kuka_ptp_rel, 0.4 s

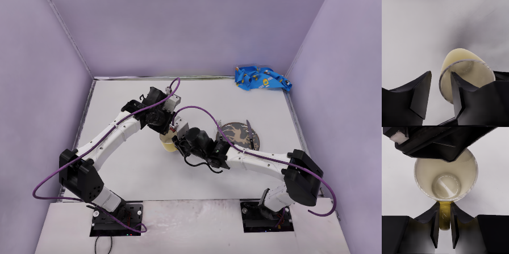R joints 58 87 56 -1 8 4, 245 56 149, 57 65 -51, 76 -65 2, 15. L joints -33 90 81 -52 0 1, 308 116 173, 42 -27 -87, -54 -84 0, 30. Camera -152 15 936, 52 -2 -85, -2 -100 1

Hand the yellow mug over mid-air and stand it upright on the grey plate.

R: PTP_REL {A1 0.11, A2 -0.11, A3 0.28, A4 -0.61, A5 0.15, A6 0.14}
R: GRIP(0.0)
L: PTP_REL {A1 0.13, A2 -0.07, A3 0.31, A4 -0.33, A5 0.11, A6 0.27}
L: GRIP(30.3)
